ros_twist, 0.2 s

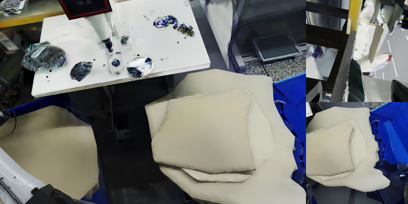R 278 -270 322, 48 2 -88, 2 -100 -1, 98. L 407 655 10, 100 4 -5, 4 20 98, 75. Camera 58 -3 568, 45 18 -88, 20 -98 -10

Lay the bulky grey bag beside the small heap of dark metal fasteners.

right_twist: {linear: {x: 0.000, y: 0.000, z: 0.000}, angular: {x: 0.00, y: 0.00, z: 0.00}}
right_gripper: {position: 0.098}
left_twist: {linear: {x: 0.073, y: -0.080, z: 0.008}, angular: {x: 0.00, y: -0.01, z: -0.31}}
left_gripper: {position: 0.075}
